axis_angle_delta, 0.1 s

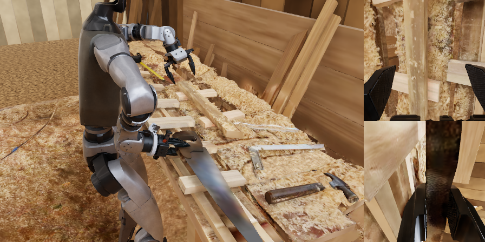R 172 -224 68, 95 2 -32, 32 -2 95, 17. L 281 154 137, 32 -26 -91, -95 -9 -31, 80. Camera -47 -940 560, 25 85 -47, 96 -28 0

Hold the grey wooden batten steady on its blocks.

right position: 0.2 0.1 -0.3; rotation: 0.03 -0.94 0.33 1.7; gripper: 0.0
left position: 0.2 0.0 0.2; rotation: 0.10 -0.98 0.19 0.8; gripper: 8.0
